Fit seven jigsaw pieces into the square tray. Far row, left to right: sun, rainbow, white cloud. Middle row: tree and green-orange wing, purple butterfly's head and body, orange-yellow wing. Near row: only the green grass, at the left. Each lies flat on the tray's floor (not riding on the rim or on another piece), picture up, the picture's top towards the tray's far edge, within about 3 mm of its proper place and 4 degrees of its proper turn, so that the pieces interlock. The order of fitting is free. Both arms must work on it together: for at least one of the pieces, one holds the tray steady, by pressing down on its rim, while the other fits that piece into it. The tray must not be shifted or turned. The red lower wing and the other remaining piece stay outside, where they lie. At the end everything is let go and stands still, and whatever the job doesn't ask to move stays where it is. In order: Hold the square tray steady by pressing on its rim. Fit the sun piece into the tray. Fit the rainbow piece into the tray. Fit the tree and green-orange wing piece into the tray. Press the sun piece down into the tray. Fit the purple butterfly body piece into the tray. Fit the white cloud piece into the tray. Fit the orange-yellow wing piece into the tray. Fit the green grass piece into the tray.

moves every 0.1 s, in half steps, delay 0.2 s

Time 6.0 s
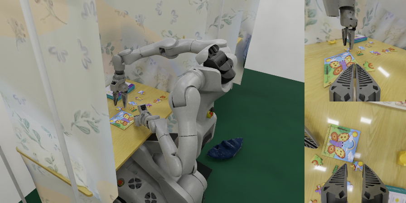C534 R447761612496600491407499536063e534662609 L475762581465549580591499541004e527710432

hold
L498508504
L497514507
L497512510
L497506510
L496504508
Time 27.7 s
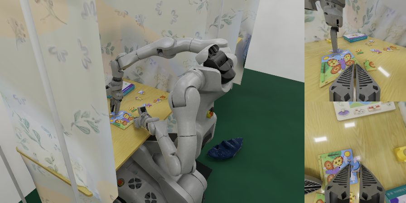C534 R438764594486599492431496572036e529658602 L475766583465549580591499540004e526711434

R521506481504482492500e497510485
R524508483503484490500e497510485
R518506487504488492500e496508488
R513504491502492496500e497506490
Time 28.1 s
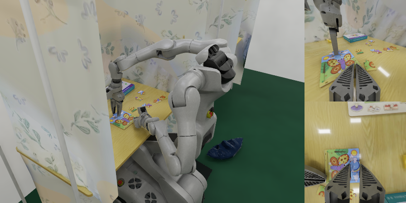C534 R443764591493600494421498561036e528659599 L475766583465549580591499540004e526711434

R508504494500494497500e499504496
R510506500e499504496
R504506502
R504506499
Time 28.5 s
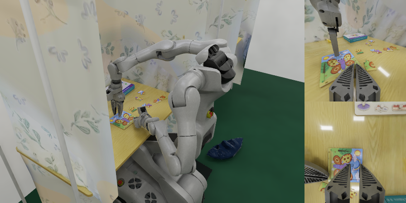C534 R444764589496600495418499557035e528660598 L475766583465549580591499540004e526711434

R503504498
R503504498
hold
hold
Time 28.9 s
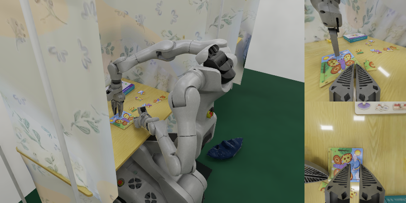C534 R445764589496600495418500557035e528660598 L475766583465549580591499540004e526711434

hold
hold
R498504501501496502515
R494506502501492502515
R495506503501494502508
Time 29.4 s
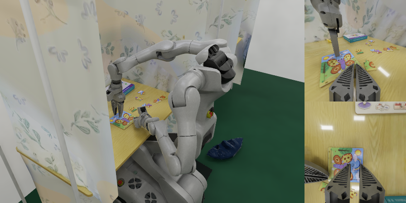C534 R445765589496600495417500556038e528661598 L475766583465549580591499540004e526711434

R500510503
R500512503
R501510504
R500506503
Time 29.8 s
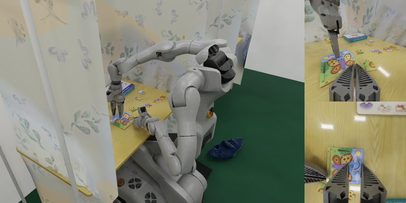C534 R444766589496600495416499554048e528661598 L475766583465549580591499540004e526711434

R500506503
R500504503
R501502504
R501502504
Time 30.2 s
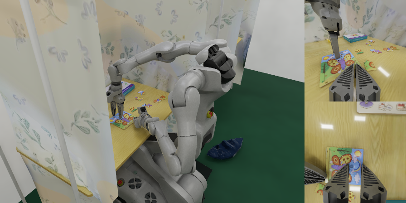C534 R444767589496600495416499554048e528662597 L475766583465549580591499540004e526711434

R501502504
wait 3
R500500503500500500486
R500500500500500500486
R500500500500500500494
hold
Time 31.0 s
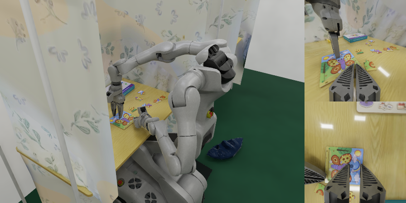C534 R444767590496600496416499554039e528662597 L475766583465549580591499540004e526711434

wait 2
R502496499500500500507
R502492499
R500492500
R497494500
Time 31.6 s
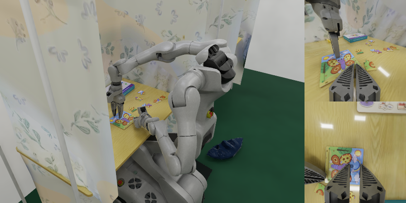C534 R444767589496600496415499553038e528662597 L475766583465549580591499540004e526711434

R497494500
R497494500
R497494500
hold
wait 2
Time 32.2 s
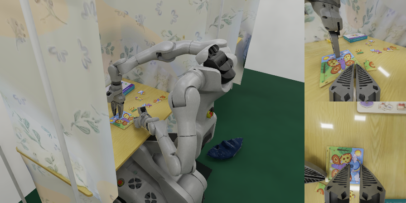C534 R444766590496600496415499553038e528661598 L475766583465549580591499540004e526711434

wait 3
R504502499500504500500
R507502500500506500500
R508502501502506499500
R504502502
hold
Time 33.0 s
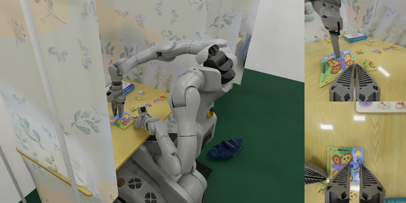C534 R445766590496600496417499556038e528661598 L475766583465549580591499540004e526711434

hold
hold
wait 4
R502500499500500500514
R502500499500500500512
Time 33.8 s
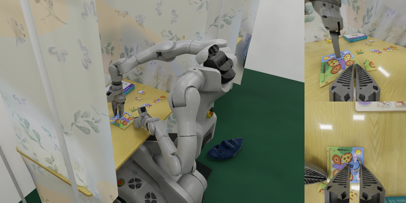C534 R445766590496600496418499557038e528661598 L475766583465549580591499540004e526711434

R502500499500500500507
hold
hold
hold
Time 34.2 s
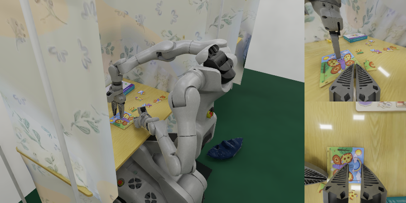C534 R445767589496600496418499557049e528661598 L475766583465549580591499540004e526711434

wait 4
R498496501
R498492501
R498494497500500500460
R495498493500500500460
R493500490500500500478
R496502491
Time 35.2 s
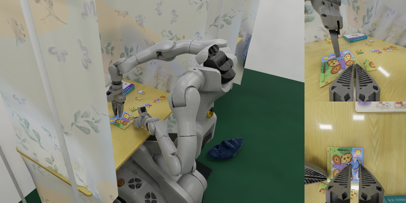C534 R445765590495600497418498557017e528661598 L475766583465549580591499540004e526711434

R500504493
R500504497
R500508497
R502512496
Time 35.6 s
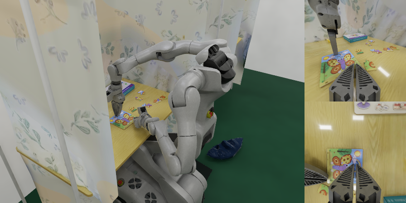C534 R444765589495600497418498558005e527661597 L475766583465549580591499540004e526711434

R503510498
R500510500
R498506501
R501506502
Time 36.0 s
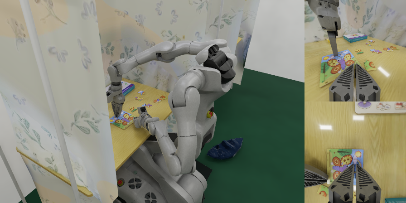C534 R444766588495600496418498557005e527662596 L475766583465549580591499540004e526711434

R503504500
R503504500
R502504503
R502504503
R502502503
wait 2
R500502500
R499502496500502500500
R499500496
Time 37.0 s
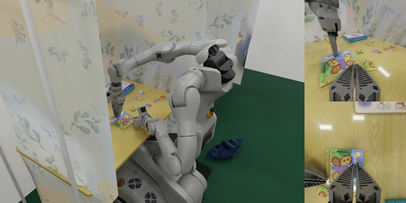C534 R444767588496600497418498557005e527662596 L475766583465549580591499540004e526711434

R499500496
R499498496
R499498496
R499498496
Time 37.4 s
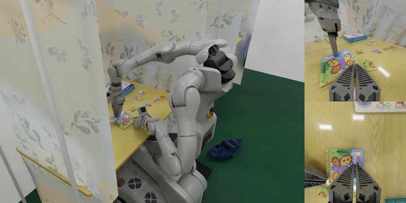C534 R444767588496600497418498558005e527662595 L475766583465549580591499540004e526711434

R499498496
R499498496
R499498496
R498498497
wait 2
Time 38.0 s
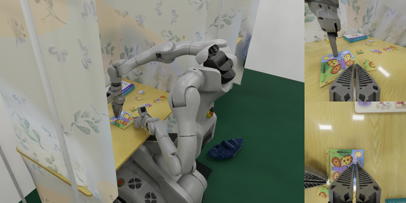C534 R444767588496600497418498558005e527662595 L475766583465549580591499540004e526711434

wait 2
R500496500
R500494500
R500490500
R500490503
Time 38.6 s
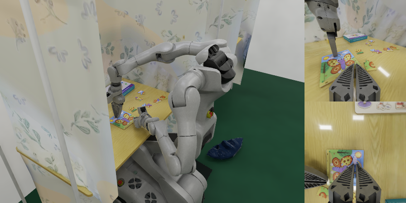C534 R444767587496600497418498558005e527662595 L475766583465549580591499540004e526711434

R501490504500502500540
R501490504500502500540
R501492504500502500525
R500496503500500500508
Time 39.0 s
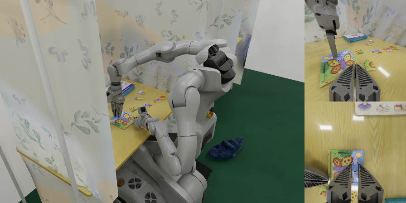C534 R444765587496600496418498558033e527661596 L475766583465549580591499540004e526711434

R501498504
R501498504
R499498506
R498500504
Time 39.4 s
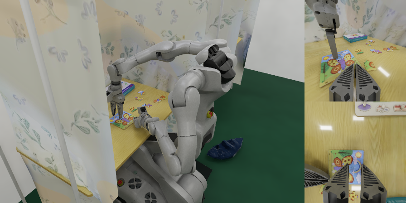C534 R444765587496600496418499558048e527661596 L475766583465549580591499540004e526711434

hold
hold
hold
hold
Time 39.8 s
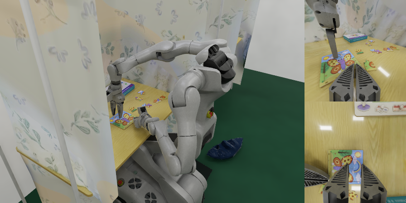C534 R444764587495600496418499558048e527661596 L475766583465549580591499540004e526711434

R498500504e500500500
R489498513502494503500e502498506
R478494521505484507500e503492515
R468490535510476510500e505488521
R461484542512472514500e507486527
R461484545512466514500e510482532
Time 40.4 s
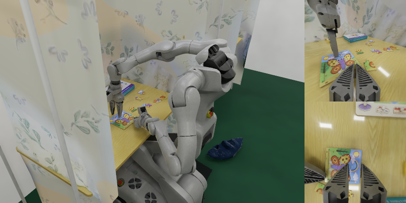C534 R441764590493600498414495551048e527660598 L475766583465549580591499540004e526711434

R464484545511460512500e512480534
R467482540513454511500e512476534
R478484538513450508500e514474537
R489486533512448506500e518472539
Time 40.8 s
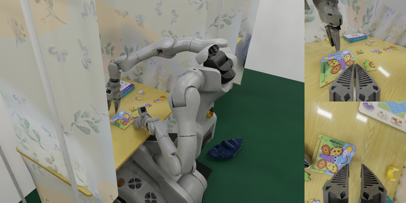C534 R434762598484599504405484526048e529657603 L475766583465549580591499540004e526711434

R504490529510448503500e519472540
R523496525509448499500e521470539
R539500521507448495500e522470538
R554502518504450492500e523470535
